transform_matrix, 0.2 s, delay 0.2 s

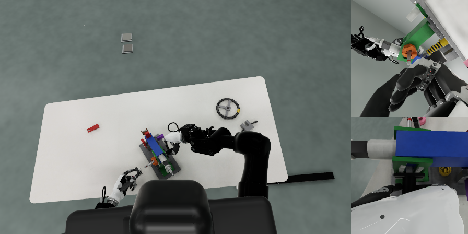R 350 -4 104, -50 41 -77, 84 46 -30, 21, tips -36 124 220, -31 162 204, -40 120 159, -60 125 150, -80 130 142. L 263 151 100, 64 -74 23, 63 32 -71, 36, tips 36 118 224, 31 170 207, 41 123 159, 61 128 151, 82 135 145. Camera 22 -29 1224, 41 -1 -91, -6 -100 -2
right matrix: -0.228 0.838 -0.495 0.350 0.791 0.456 0.407 -0.004 0.567 -0.299 -0.767 0.104; gripper: 0.021; thumb: -0.036 0.124 0.220; index: -0.031 0.162 0.204; middle: -0.040 0.120 0.159; ring: -0.060 0.125 0.150; little: -0.080 0.130 0.142
left matrix: -0.446 0.630 0.636 0.263 -0.593 0.324 -0.737 0.151 -0.671 -0.706 0.229 0.100; gripper: 0.036; thumb: 0.036 0.118 0.224; index: 0.031 0.170 0.207; middle: 0.041 0.123 0.159; ring: 0.061 0.128 0.151; little: 0.082 0.135 0.145

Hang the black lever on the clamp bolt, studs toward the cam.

right matrix: -0.228 0.839 -0.495 0.350 0.792 0.455 0.407 -0.004 0.566 -0.299 -0.768 0.104; gripper: 0.000
left matrix: -0.461 0.629 0.626 0.264 -0.588 0.312 -0.746 0.147 -0.665 -0.712 0.227 0.100; gripper: 0.000; thumb: 0.036 0.117 0.224
